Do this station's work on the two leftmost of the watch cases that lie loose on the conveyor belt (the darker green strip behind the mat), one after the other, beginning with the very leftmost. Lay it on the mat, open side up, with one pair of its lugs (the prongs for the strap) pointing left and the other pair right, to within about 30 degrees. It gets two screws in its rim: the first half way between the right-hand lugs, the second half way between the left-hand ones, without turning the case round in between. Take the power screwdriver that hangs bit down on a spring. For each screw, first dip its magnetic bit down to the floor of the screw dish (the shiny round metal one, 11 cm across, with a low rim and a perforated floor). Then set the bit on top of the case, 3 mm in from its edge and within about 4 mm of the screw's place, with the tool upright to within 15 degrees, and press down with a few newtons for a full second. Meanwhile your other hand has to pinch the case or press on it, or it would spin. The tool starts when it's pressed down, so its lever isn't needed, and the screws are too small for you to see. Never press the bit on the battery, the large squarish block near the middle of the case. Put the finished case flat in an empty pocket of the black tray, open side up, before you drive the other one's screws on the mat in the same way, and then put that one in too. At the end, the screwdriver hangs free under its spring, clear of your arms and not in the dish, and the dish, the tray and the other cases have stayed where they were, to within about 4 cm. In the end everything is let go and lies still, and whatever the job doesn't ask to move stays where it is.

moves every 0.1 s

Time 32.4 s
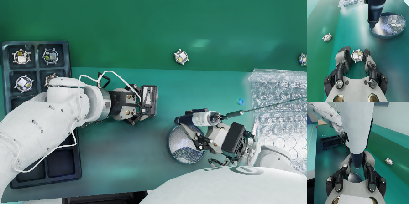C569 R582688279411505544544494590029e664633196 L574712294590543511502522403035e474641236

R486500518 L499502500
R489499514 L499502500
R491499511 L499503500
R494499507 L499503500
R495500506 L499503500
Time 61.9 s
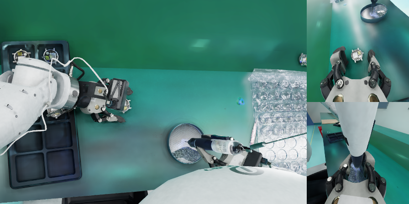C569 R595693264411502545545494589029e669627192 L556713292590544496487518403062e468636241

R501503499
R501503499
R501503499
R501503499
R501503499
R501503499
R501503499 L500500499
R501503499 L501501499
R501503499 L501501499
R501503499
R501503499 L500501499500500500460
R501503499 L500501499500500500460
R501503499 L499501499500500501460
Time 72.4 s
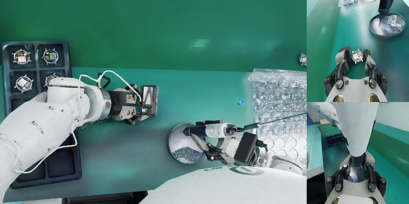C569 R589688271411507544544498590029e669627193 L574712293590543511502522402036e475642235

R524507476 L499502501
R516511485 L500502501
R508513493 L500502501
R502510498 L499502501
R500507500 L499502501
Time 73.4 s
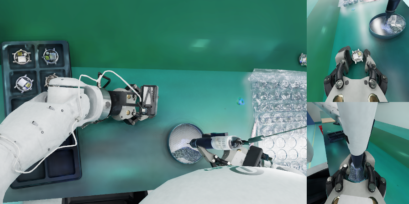C569 R596693265411506544544498590029e670625192 L574712293590543511502522402036e475642235

R500485502 L500502501
R492483511 L499502501
R485486519 L499502501
R479490526 L499502501
R475493528 L499502501
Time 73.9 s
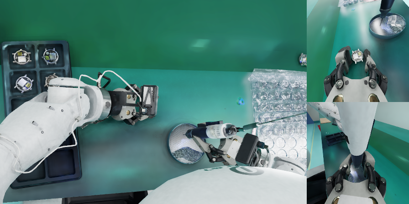C569 R590688272411509544544499590029e669627193 L574712293590543511502522402036e475642235

R476495528 L499502501
R478497525 L499502501
R482499522 L500502501
R485500518 L500502501
R488499515 L499502501
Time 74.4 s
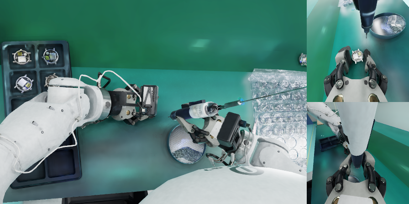C569 R581689282411508544544498590029e663635198 L574712293590543511502522402036e475642235

R490499512 L499502501
R495499507 L499502501
R496500505 L499502501
R495501505 L499502501
R494500506 L499502501
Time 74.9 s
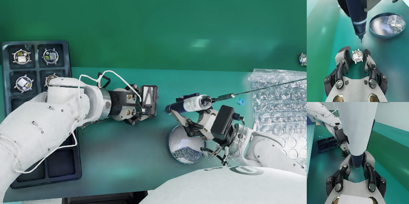C569 R577689286411508544544498590029e660638200 L574712293590543511502522402036e475642235

R495500506 L499502501
R495501506 L500502501
R495501505 L500502501
R497500503 L499502501
R499499502 L499502501
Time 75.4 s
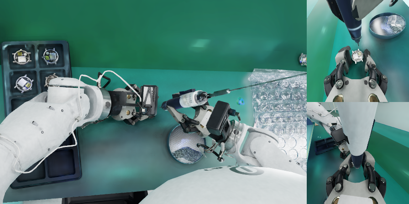C569 R575690288411507544544498590029e659640202 L574712293590543511502522402036e475642235

L499502501
L499502501
L499502501
L499502501
L499502501
L500502501
L500502501
L499502501
L499502501
L499502501
L499502501
L499502501
L499502501
R497500500 L499502501
R494500500 L499502501
R488501500501500499490 L499502501
R485502500 L500502501
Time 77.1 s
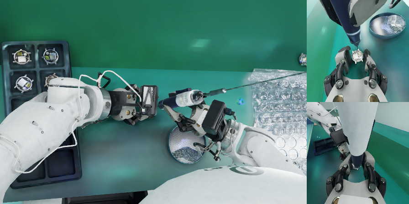C569 R573690289411508545544497590029e657641202 L574712293590543511502522402036e475642235

R487501499 L500502501
R490501499501500499490 L499502501
R491502500 L499502501
R491501499 L499502501
R492501500500500499490 L499502501
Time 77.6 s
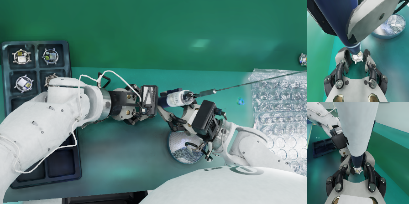C569 R567690288411508545544496589029e654642202 L574712293590543511502522402036e475642235

R493502499 L499502501
R493501499501500499490 L499502501
R493501500 L499502501
R495501500 L499502501
L500502501
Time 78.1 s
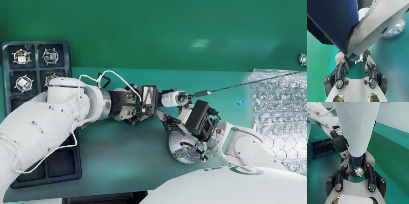C569 R564690288411509545544495589029e653643202 L574712293590543511502522402036e475642235

L500502501
L499502501
L499502501
L499502501
L499502501
L499502501
L499502501
L499502501
L499502501
L499502501
L499502501
R501500499 L499502501
R502500498 L499502501
R502501498 L500502501
R503501498 L500502501
R502502499 L499502501
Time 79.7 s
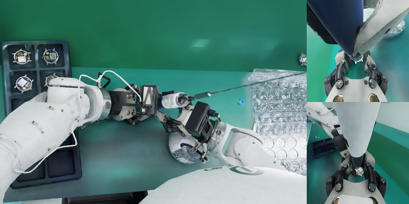C569 R564691288411509545544495589029e653643202 L574712293590543511502522402036e475642235

R502504499 L499502501
R502506499 L499502501
R502506499 L499502501
R502505499 L499502501
R501505499 L499502501
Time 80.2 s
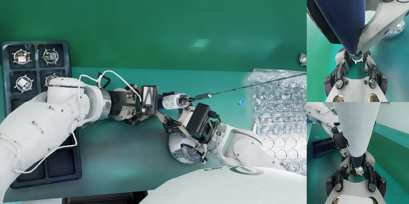C569 R565692287411508545544495589029e653643202 L574712293590543511501522402036e475642235

R501505499 L499502501
R501504499 L499502501
R501504499 L499502501
R501505499 L499502501
R501505499 L499502501
R501504499 L499502501
R501504499 L499502501
R501504499 L499502501
R501504499 L500502501
R501504499 L500502501
R501504499 L499502501
R501504499 L499502501
R501504499 L499502501
R501504499 L499502501
R501504499 L499502501
R501504499 L499502501
R501504499 L499502501
R501504499 L499502501
R501504499 L499502501
R501504499 L499502501
R501504499 L499502501
R501502499 L499502501
R501499499 L499502501
R502493499 L499502501
R503487499 L499502501
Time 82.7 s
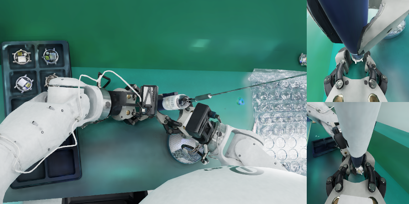C569 R565692287411510545544495589029e653643202 L574712293590543511501522402036e475642235

R511486499499500500490 L499502501
R520488498499500499490 L499502501
R530494497499500498490 L499499501
R534496495498499499490 L499496501
R531497496 L499494501
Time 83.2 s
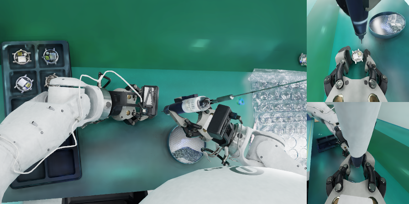C569 R576688285411513543543497590029e661637199 L574712293589544511501522403036e474641234

R531497496499500499490 L495488499
R534497495498499498490 L491481498500499499490
R535497495498499498490 L490479498
R535496496498500498490 L483483495501498498490
R535497494498499499490 L475487492501498498490
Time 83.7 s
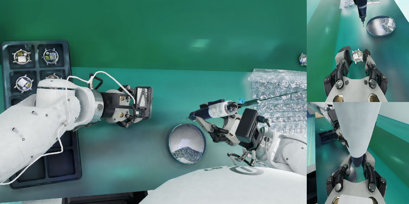C569 R594688282411518542542499591029e671627198 L566706290589545512502522402036e466639229

R535497495499499499490 L472490490500498499490
R534499496498500498490 L472491491501497499490
R533499495498500498490 L470494490501497499490
R532498495498499499490 L467496488
R520498498 L481496494
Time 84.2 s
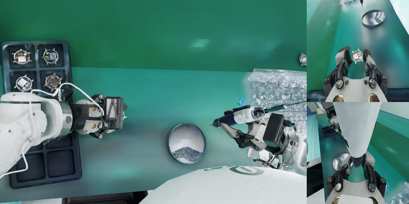C569 R610688279411523539541501591029e678619199 L551705284588545515505522403036e454633221

R515501500 L481496494501498499490
R515503498499500500490 L474494491501497498490
R518506498 L466498488
R511502499 L481497494
R505503501e504496506 L481496495501498499490
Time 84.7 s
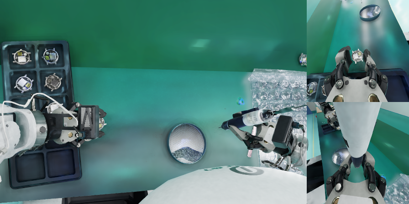C569 R617690278411524539541502591029e679617200 L538705279588544517508522403036e447627217

R502504501e503498507 L474495492
R502505500 L467498488500498500490
R501502500 L480498494
R500500501 L484498495
L483498496501498498490
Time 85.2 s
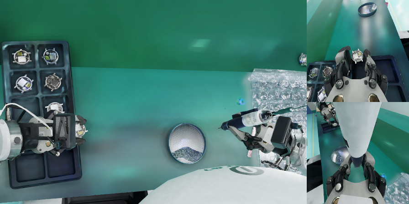C569 R618692278411524539541502591029e680617202 L528704275588544519510522403036e443622213

L480501495
L485500496
R500499501 L489499498
L491500499501499500490
L493501500
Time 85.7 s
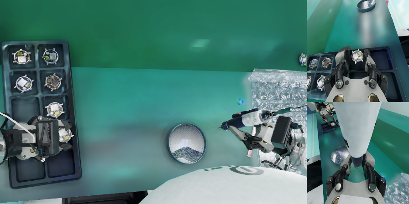C569 R618692278411523539541502591029e680618202 L519706271587544521512522403036e440619211

L494501500
L495501501
L495501500e502502496
L497500501e502502495
Re503497503 L500499502
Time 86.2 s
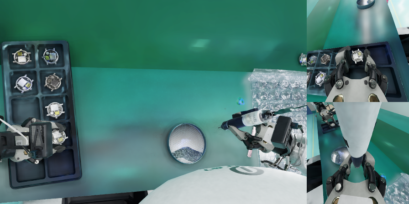C569 R618692278411523539541502591029e680618202 L516708271587545521512522403036e441620210

Re503497503 L502499503
L502499503
L502498503
L501497503
L502496503
L502496503
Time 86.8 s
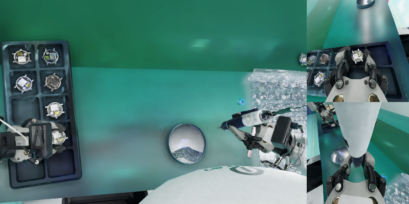C569 R618692278411523539541502591029e680617203 L516709270587545521512522403036e441620210

L501497503
L500498502
L500499502
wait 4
R500500500500500499540 L500500501
R500500500500500499540 L500500502
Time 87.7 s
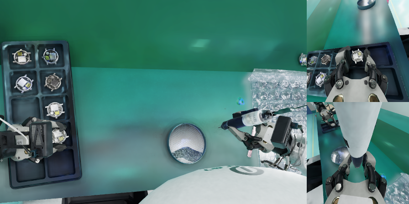C569 R618692278411523539541502591033e680617203 L517708271587544521512522403036e441620210

R500500500500500500540 L500503502
R500500500500500500534 L500506501
R501499500500500500520 L500505499
R501499499500500500509 L500503499
R507498496 L500501499500499500514
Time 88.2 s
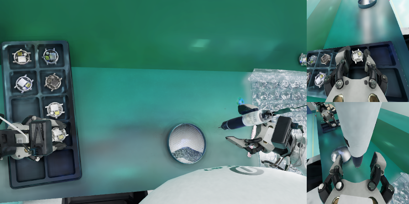C569 R618692278411524539541502591086e680617203 L517709272587544522513523403036e442622211

R513497493 L500501498500499500507
R523496489 L501496497499500500505
R529495486 L500491498
R532496484 L500479499
R533496483 L500471498
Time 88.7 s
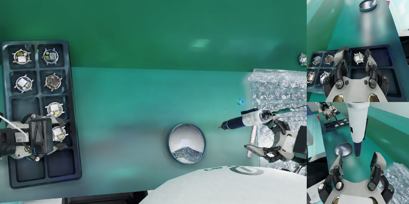C569 R629689273411522540541502591086e684609203 L517705272587544522514522403043e440618210

R529496485 L498467497
R523498488 L495469496
R514499492 L496479497
R508500495 L493486496500501501540
R505499497 L490488496500500500540
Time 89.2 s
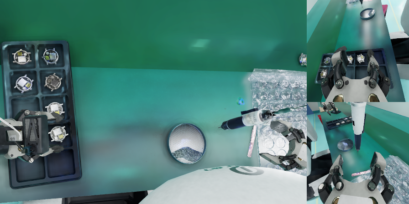C569 R639687267411523539541502591086e686604203 L514691272587544522513523404065e434607208

R504499498 L489489497500500500535
R503500498 L493492497499500500517
R502500499 L493495497499500500507
L493498497
L493500497
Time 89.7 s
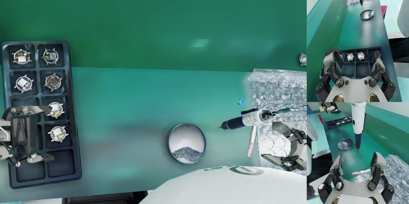C569 R640687267411523539541502591086e686603203 L510687271587543522513522403091e432602208

L492500498
L493500498
L494501498
L495501498
L496501498
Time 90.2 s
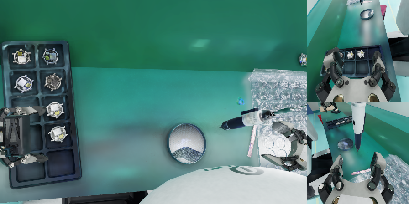C569 R640687267411523539541502591086e686603203 L507687271587543522513522403091e431601208

L498501499
L499501499
hold
hold
hold
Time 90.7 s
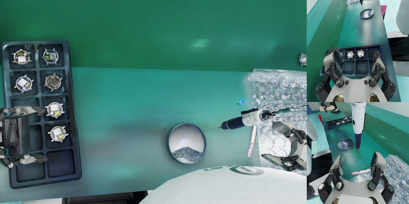C569 R640687267411523539541502591086e686603203 L507687271587544522513522403091e431601208

hold
hold
hold
hold
hold
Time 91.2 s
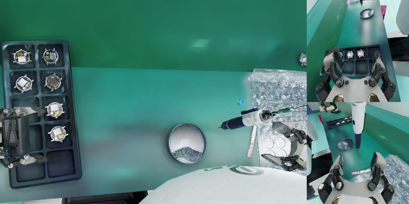C569 R640687267411523539541502591086e686603203 L507687270587544522513522403091e431601208

hold
hold
hold
hold
hold
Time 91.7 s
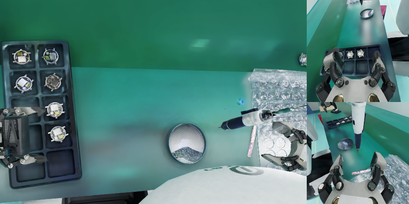C569 R640687267411523539541502591086e686603203 L507687270587544522513522403091e431601208

done
